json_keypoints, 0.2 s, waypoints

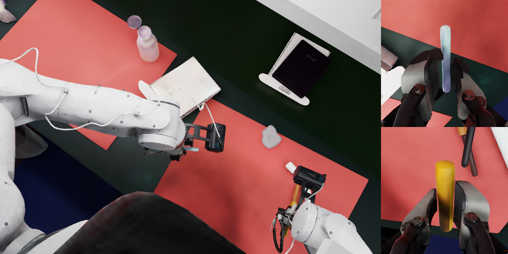R 334 -206 83, 10 5 -99, 22 -97 -3, 18. L 323 126 86, 8 -15 -98, -88 -48 0, 9. Camera 188 5 1029, 20 14 -97, 57 -82 0
{"right": {"points": [321.5, -212.3, 201.8, 329.7, -187.5, 83.2, 338.2, -224.6, 82.1]}, "left": {"points": [312.6, 144.2, 204.5, 310.0, 119.2, 86.3, 335.1, 132.9, 86.3]}}

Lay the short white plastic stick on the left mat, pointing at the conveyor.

{"right": {"points": [407.6, -76.0, 206.9, 412.8, -53.7, 88.7, 416.6, -73.3, 86.9]}, "left": {"points": [263.3, 302.3, 207.1, 277.2, 284.4, 88.8, 285.8, 302.4, 88.8]}}
